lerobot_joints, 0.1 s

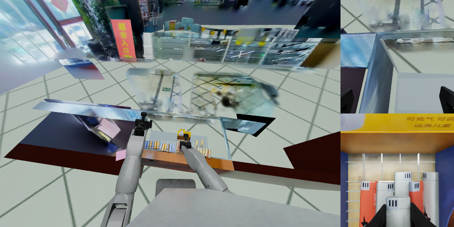R joints 3 -8 29 77 -44 -35 -40, 458 -69 62, 41 -4 -91, -11 -99 -1, 24. L joints -6 10 0 -97 0 39 0, 596 293 277, 79 9 -61, -2 -99 -17, 89. Torso joints -30. Base. Camera 160 60 1003, 58 1 -81, 1 -100 -1
{"right_j1.pos": 3.1, "right_j2.pos": -7.9, "right_j3.pos": 29.4, "right_j4.pos": 77.1, "right_j5.pos": -43.9, "right_j6.pos": -34.7, "right_j7.pos": -39.8, "right_grip.pos": 27, "left_j1.pos": -5.8, "left_j2.pos": 9.7, "left_j3.pos": -0.5, "left_j4.pos": -96.7, "left_j5.pos": 0.0, "left_j6.pos": 39.2, "left_j7.pos": -0.3, "left_grip.pos": 99, "t1.pos": -30.0, "forward.pos": 0.0, "left.pos": 0.0, "turn_left.pos": 0.0}

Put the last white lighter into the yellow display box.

{"right_j1.pos": 1.5, "right_j2.pos": -6.4, "right_j3.pos": 30.5, "right_j4.pos": 73.4, "right_j5.pos": -43.4, "right_j6.pos": -33.1, "right_j7.pos": -39.1, "right_grip.pos": 0, "left_j1.pos": -5.8, "left_j2.pos": 9.7, "left_j3.pos": -0.5, "left_j4.pos": -96.7, "left_j5.pos": 0.0, "left_j6.pos": 39.2, "left_j7.pos": -0.3, "left_grip.pos": 99, "t1.pos": -30.0, "forward.pos": 0.0, "left.pos": 0.0, "turn_left.pos": 0.0}
